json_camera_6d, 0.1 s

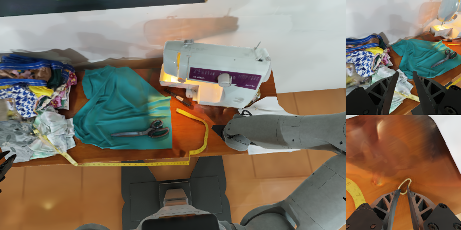R 230 85 924, 5 12 99, 92 39 -10, 17. L -507 123 653, 36 -57 74, 90 41 -12, 29. Camera 929, 0 -24 -97
{"right": {"position": [0.230, 0.085, 0.924], "rotation": [0.395, -0.914, 0.089, 0.917, 0.387, -0.097], "gripper": 0.017}, "left": {"position": [-0.507, 0.123, 0.653], "rotation": [0.239, -0.709, -0.663, 0.902, 0.415, -0.117], "gripper": 0.029}}

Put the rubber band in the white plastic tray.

{"right": {"position": [0.229, 0.084, 0.925], "rotation": [0.396, -0.915, 0.082, 0.917, 0.388, -0.094], "gripper": 0.000}, "left": {"position": [-0.507, 0.123, 0.653], "rotation": [0.239, -0.710, -0.662, 0.902, 0.414, -0.118], "gripper": 0.029}}
